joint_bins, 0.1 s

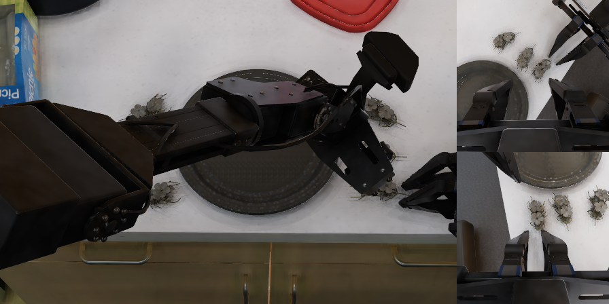R joints -6 49 21 78 49 -154, 396 -188 22, 16 73 -67, 98 -22 -1, 20. L joints -43 43 -5 -12 22 25, 415 -113 99, 28 -40 -87, -84 -55 -1, 60. Camera -1 -1 852, 48 5 -88, 3 -100 -4

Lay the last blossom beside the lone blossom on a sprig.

130 121 130 121 125 138 78 132 121 138 120 127 139 255
